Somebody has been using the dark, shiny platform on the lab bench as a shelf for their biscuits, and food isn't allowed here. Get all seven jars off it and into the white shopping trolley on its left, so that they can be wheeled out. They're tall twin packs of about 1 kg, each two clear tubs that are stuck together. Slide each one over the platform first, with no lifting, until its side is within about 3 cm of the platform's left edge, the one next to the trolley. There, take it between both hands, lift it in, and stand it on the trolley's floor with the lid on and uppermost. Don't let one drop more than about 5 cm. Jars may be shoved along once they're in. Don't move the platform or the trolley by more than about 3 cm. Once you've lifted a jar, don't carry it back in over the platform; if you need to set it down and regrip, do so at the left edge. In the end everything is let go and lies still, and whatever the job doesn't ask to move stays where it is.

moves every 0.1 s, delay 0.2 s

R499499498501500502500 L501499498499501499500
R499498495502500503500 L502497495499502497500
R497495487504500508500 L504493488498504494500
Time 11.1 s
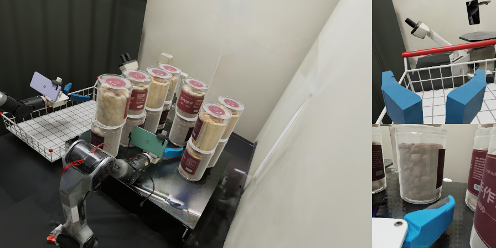C530 R522646449541505591591500458120 L400644507546498589588514455121

R494491480507500512500 L506488482497506492500
R491484471508501510500 L508483477497508492500
R489482464507501507500 L509481475498509493500
R488481461506501504500 L509482474498510494500
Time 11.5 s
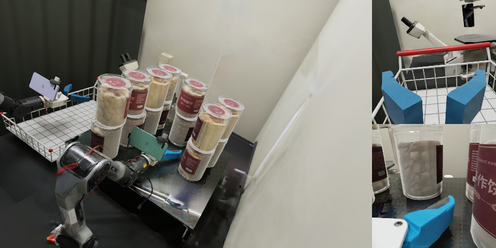C530 R520645444541505591590511459120 L402642503550498587586507450121

R487481460503502498500 L509482472499510495500
R484481461500502492500 L510482470499510496500
R483482461498503488500 L510482469499510496500
R489487474499502491500 L507487478499507497500
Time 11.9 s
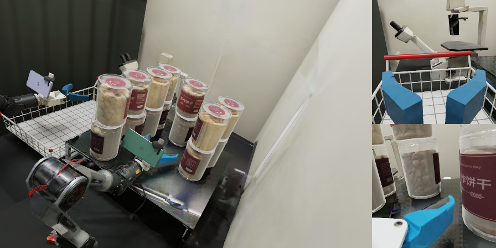C530 R514638430543501590590510457120 L406636493560496580580501440121

R488488475500502492500 L506487478500507498500
R484486472501501493500 L506486475501508499500
R480483466501501492500 L507484470501509499500
R478483465502500493500 L509482467501510500500
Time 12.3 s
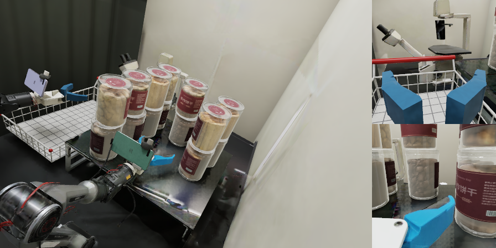C530 R509634421543497590590502457120 L408632486566494575575499433121

R477484466504498495500 L509481466501510500500
R479486470504497497500 L507483469501509500500
R475486473505494500500 L508481467502510499500
R472485474507490502500 L509479465502510498500
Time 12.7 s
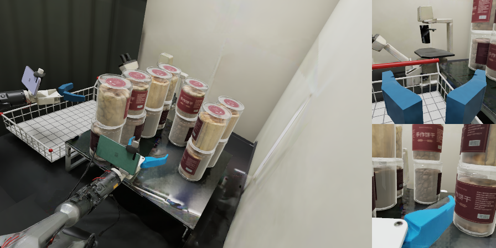C530 R501628410540490591591499459120 L411626475574494567567500425121

R474488480506490502500 L508480469501509498500
R474489484505488503500 L509477466502510498500
R470490487505488504500 L510474463502511498500
R480493491503489503500 L507477472502508497500
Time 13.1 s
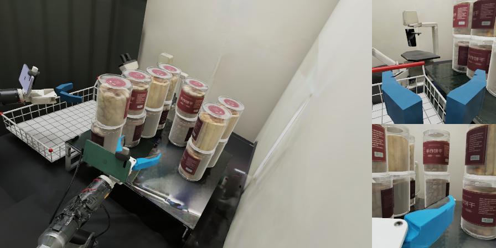C530 R493623404532483593595504468120 L413623467580493560560499420121

R486493494503491502500 L505480479502507497500
R483490496501488500500 L506479475502508498500
R478485495502486499500 L508474466502510498500
R485488495500489499500 L508475468502510498500
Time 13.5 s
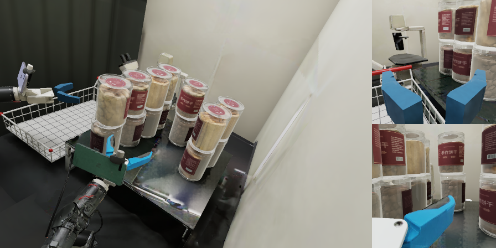C530 R484622402519481596598508482120 L415619459584492553553499415121

R482489500498489498500 L508475465502510498500
R477488504497488498500 L508475462502511498500
R480487504497490498500 L506478467502510498500
R478489509494491497500 L507478466501511498500
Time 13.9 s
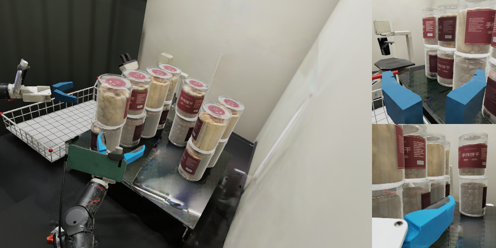C530 R475618402501483599600506500120 L418612448590490543543500410121

R478491513492493497500 L507478466501510499500
R478491515492494498500 L505478468501509499500
R486493510495496499500 L503483477501506499500
R492494509496500498500 L503486479500506499500
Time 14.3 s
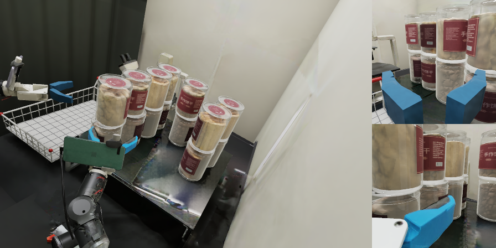C530 R467616406491491599600504509120 L420607440593490535535500406121

R496495508496502498500 L503487481500506499500
R495494508496502498500 L503487481500506499500
R494494507497502498500 L502487482501505499500
R494494506498501498500 L502488485501504499500
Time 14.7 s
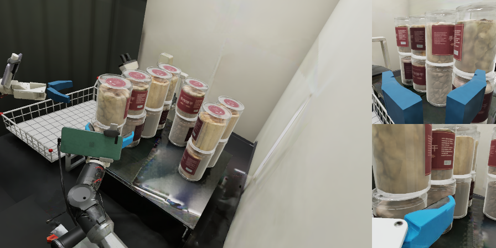C530 R465616409492498600600503508120 L421604434595490528529499404121

R494494505498501498500 L501488486501504499500
R492493504 L502489487501504499500
R493493504498501499500 L501489487501504499500
R495494504 L501489489501503498500
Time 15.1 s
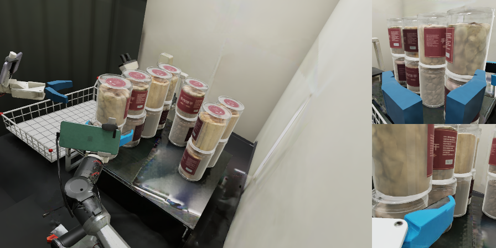C530 R464616410493501600600501507120 L422603431596490525525499403121

R500495502 L500491491
R503495501 L500492494
R504493501 L499492495
R502491501 L499492495
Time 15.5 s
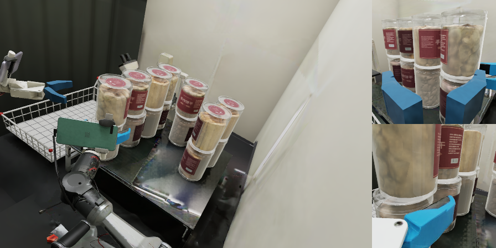C530 R462617411493504600600501507120 L422602430597490523523499403121

R501491501 L499492496
R501493500 L499492496
R501496500 L499493497
L500495498
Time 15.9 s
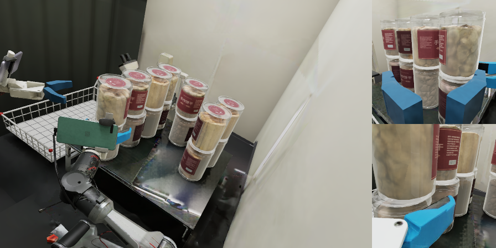C530 R462615411494503600600500506120 L422602429597490523523500403121

L500496499
L500498500
hold
hold
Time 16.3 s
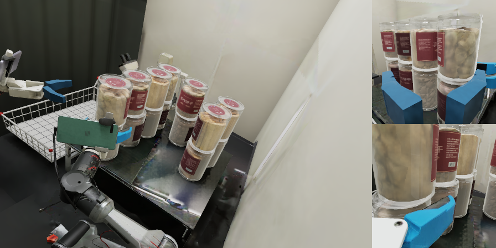C530 R462615411494502600600500506120 L422601428597489522522500403121

hold
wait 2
R498499503500501499500
R498498506500503499500
R497497516501507500500
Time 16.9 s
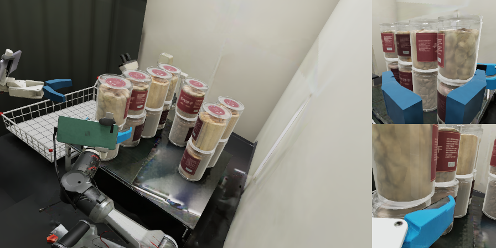C530 R463615411495502600600500505120 L422600428597489522522500403121

R496495524502511500500
R496496530502512501500
R497497532502512501500
R501498525501509501500
